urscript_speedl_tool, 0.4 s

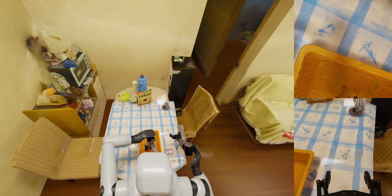R 274 1088 541, -18 59 78, 98 2 21, 71. L 34 1202 441, -1 100 -2, -87 -1 -48, 31. Camera 1254, 1 74 68, 100 -1 0

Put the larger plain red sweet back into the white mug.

speedl(in_tool([0.000, 0.000, 0.000, 0.00, 0.00, 0.00]), a=5) # right
rq_move(0) # right
speedl(in_tool([-0.103, 0.141, -0.127, 0.00, 0.00, 0.00]), a=5) # left
rq_move(255) # left
